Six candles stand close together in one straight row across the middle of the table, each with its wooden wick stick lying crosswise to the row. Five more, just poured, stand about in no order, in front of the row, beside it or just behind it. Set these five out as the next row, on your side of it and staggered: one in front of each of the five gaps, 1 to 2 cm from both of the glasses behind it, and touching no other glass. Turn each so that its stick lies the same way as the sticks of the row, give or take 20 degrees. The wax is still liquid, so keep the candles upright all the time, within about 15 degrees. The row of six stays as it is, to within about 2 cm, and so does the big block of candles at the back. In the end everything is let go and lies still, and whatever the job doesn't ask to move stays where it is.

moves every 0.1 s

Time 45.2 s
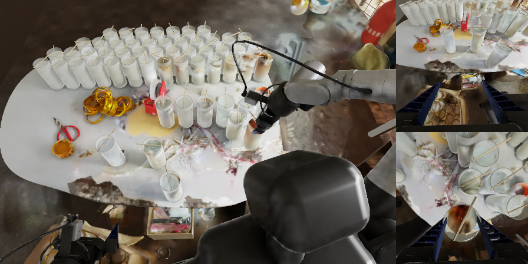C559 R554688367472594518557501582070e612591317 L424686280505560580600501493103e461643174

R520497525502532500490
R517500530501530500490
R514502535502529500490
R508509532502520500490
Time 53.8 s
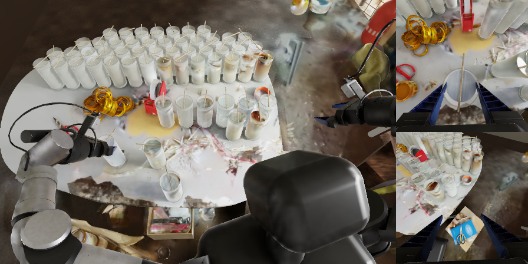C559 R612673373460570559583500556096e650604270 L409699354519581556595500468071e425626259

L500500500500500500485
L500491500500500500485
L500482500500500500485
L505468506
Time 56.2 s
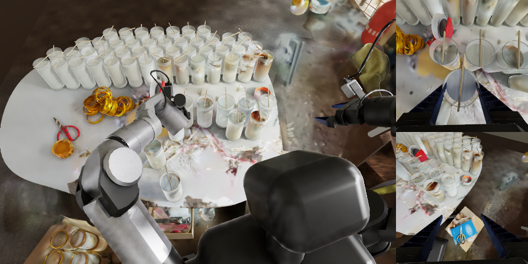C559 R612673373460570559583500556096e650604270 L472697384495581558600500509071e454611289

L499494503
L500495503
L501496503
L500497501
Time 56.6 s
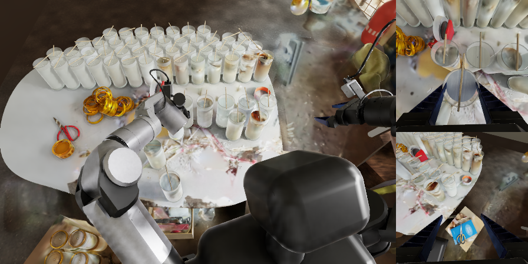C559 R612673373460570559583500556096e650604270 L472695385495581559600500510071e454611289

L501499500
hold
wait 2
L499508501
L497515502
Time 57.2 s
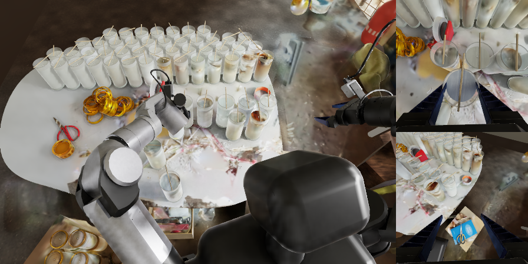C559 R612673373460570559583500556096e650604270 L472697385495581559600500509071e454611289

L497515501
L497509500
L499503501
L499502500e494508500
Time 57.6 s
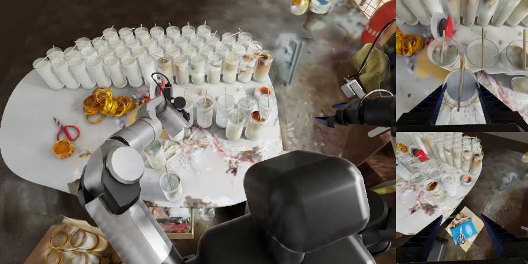C559 R612673373460570559583500556096e650604270 L471699385495581559600500509071e454613290

L499502500e494508500
L499502499
hold
hold
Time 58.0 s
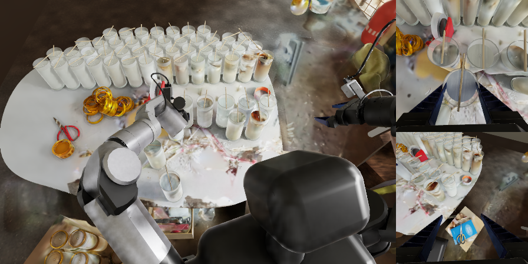C559 R612673373460570559583500556096e650604270 L471699385495581559600500509071e453614290

hold
hold
hold
hold
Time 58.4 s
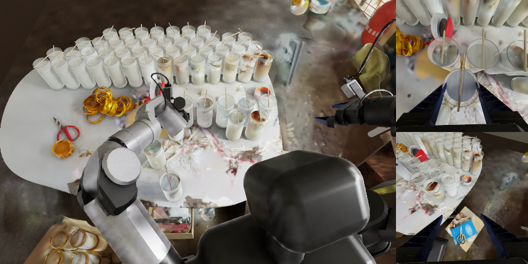C559 R612673373460570559583500556096e650604270 L471699385495581559600500509071e453614290

hold
L500501500499500500514
L500501500499500500510
L500490500500500500507
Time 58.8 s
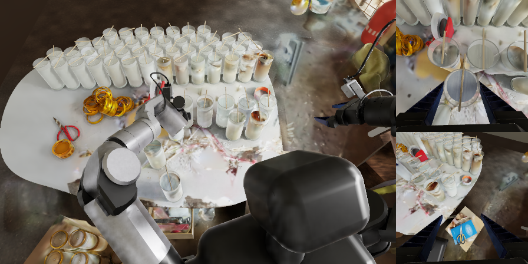C559 R612673373460570559583500556096e650604270 L471699386495581559600499509080e453614290

L500480499
L501462501501497500500
L501451501501494501500
L497449495503488501514e504481490
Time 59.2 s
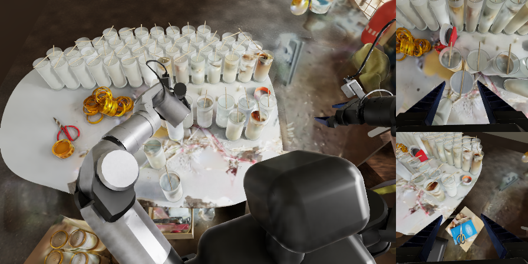C559 R612673373460570559583500556096e650604270 L471687385492581558599500514080e454609287

L492455488504481500514e504480488
L487476473503477501508
L482490463504474503500
L478506456503472504500
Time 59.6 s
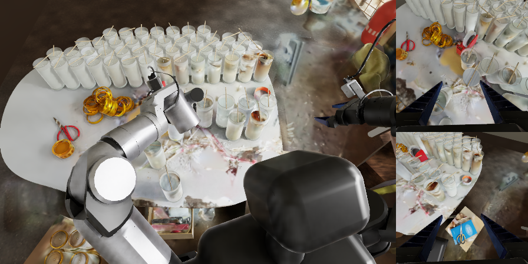C559 R612673373460570559583500556096e650604270 L463675373466576556584498554094e456600281

L479512457503472504500
L478516456501474504500e503499501
L478515456501477504500e498503501
L484513466500485502500
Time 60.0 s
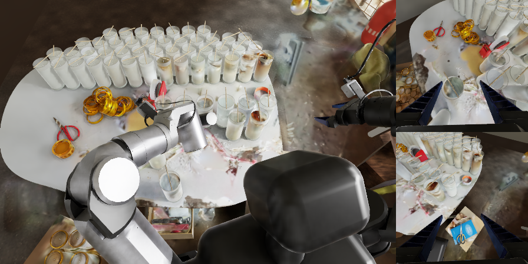C559 R612673373460570559583500556096e650604270 L454681356445572542559499581094e457598281

L488510475499493501500
L493504487499497501500
L498501495
hold
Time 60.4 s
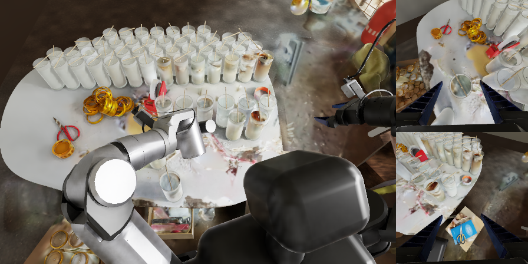C559 R612673373460570559583500556096e650604270 L452683351442572539556500583094e456598280

Le496503501
Le496503501
hold
hold
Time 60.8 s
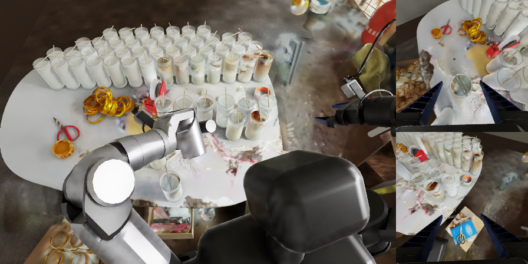C559 R612673373460570559583500556096e650604270 L452683351442572539556500583094e455599280

hold
hold
L500508500
L499517499
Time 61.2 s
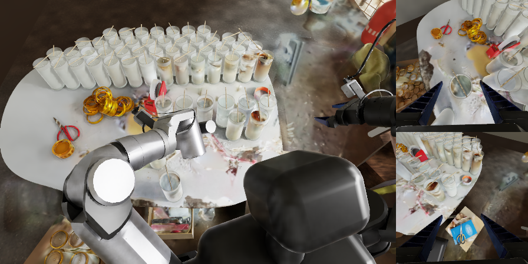C559 R612673373460570559583500556096e650604270 L451684351442571539555500583094e455600281

L500531498
L500539498
L500535497e494521513
L500526498e492520510
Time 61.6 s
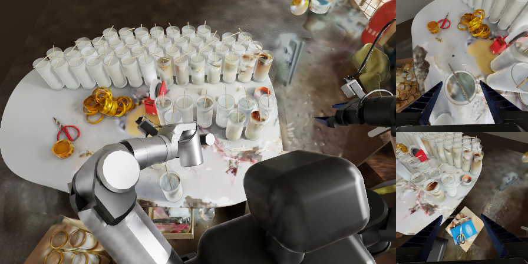C559 R612673373460570559583500556096e650604270 L451696351442571539556500583094e455606286

L501513498
L501504499
hold
hold
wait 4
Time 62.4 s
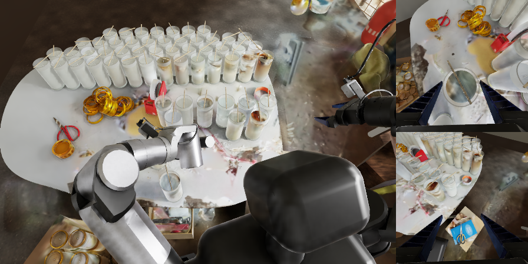C559 R612673373460570559583500556096e650604270 L451699351442572539556500583094e454608287

L500500500500500500460
L500499500500500500461
L500499500500500500475
L500499500500500500485
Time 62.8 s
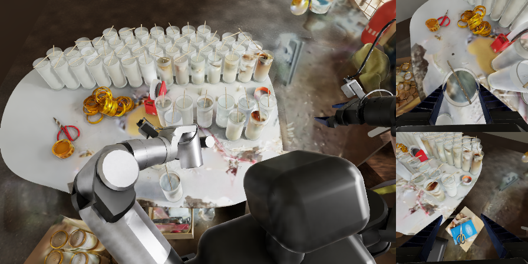C559 R612673373460570559583500556096e650604270 L451699351442572539556500583071e454608287

L500490500500500500485e492502496
L500480500500500500485e491498492
L506469503
L513463505502501500490
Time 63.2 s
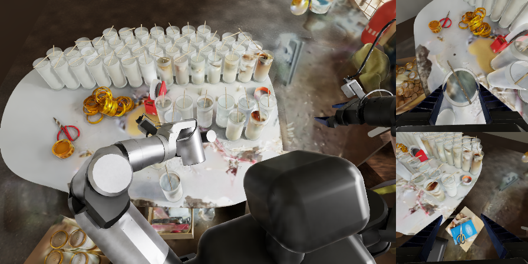C559 R612673373460570559583500556096e650604270 L453692349442573537556502583071e452607285

L527469513503509500490
L537480517502516500490
L544490520501523500490
L544493522501527500490
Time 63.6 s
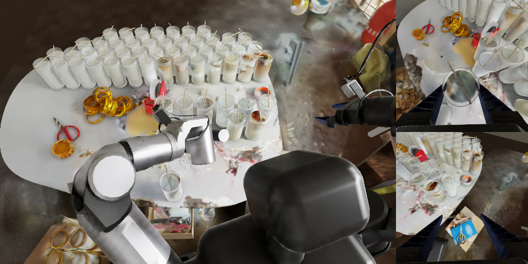C559 R612673373460570559583500556096e650604270 L468686356454572552576501566071e454604284

L542496522501529500490e491506498
L539496522502530499490e486508496
L536498521501530498490
L536497522501531499490
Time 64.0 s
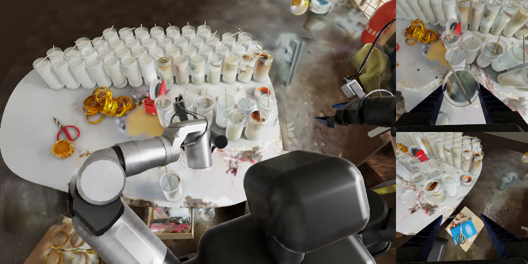C559 R612673373460570559583500556096e650604270 L483686363479573565595501530071e451606283

L535496524501530499490
L533495525501529499490
L534495526502529499490
L535494527502528499490
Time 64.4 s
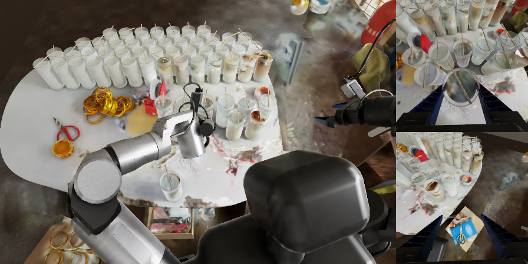C559 R612673373460570559583500556096e650604270 L500687373514573567598501479071e449610284

L538496529501525498490
L540496532502523498490
L533503528502516498490
L525511523502508498490
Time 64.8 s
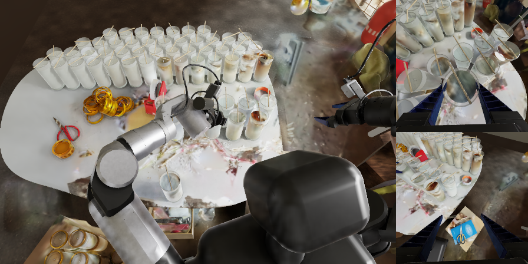C559 R612673373460570559583500556096e650604270 L515690383533573559587500451071e453618292

L513517513501503499490
L506517506
L501507504e498510502
L501499503e497506500
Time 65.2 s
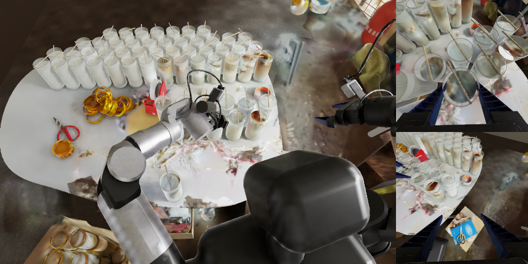C559 R612673373460570559583500556096e650604270 L517697384534574558586500449071e455623295

L502493504
L501493504
L501493503
L501494503
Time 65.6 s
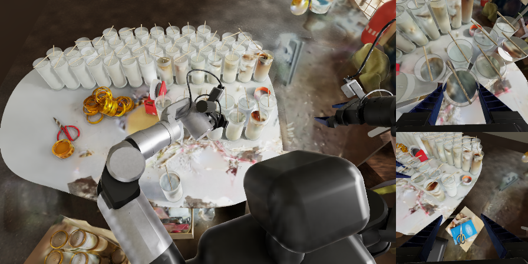C559 R612673373460570559583500556096e650604270 L517696385535573559586500449071e455623295

L501495503
L501496502
L501497501
hold
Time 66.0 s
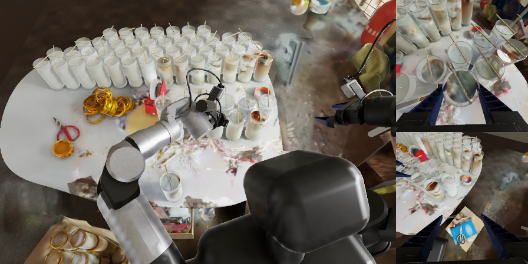C559 R612673373460570559583500556096e650604270 L518695385535572559586500449071e455623295

hold
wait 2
L500507500
L501514500
L500516498
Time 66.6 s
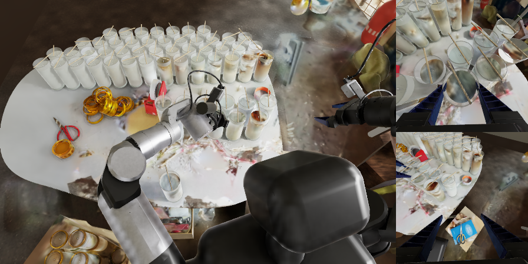C559 R612673373460570559583500556096e650604270 L518697386535572560586500449071e455624296

L500512498
L500506499
L500504499
L499503499
